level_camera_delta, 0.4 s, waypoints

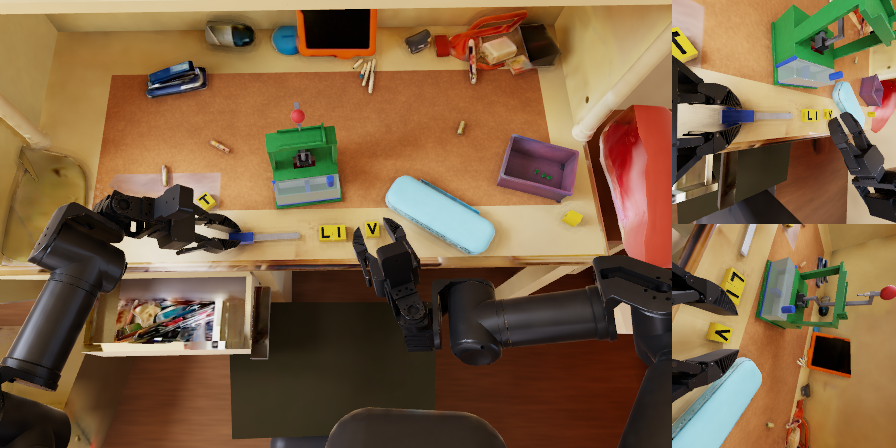R 72 931 314, -26 45 86, 94 -8 33, 48. L -205 954 305, 72 70 4, 5 0 -100, 20. Camera 974, 0 94 33, 100 0 0

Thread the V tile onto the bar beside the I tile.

R510495505482446479501 L500500500500500500480
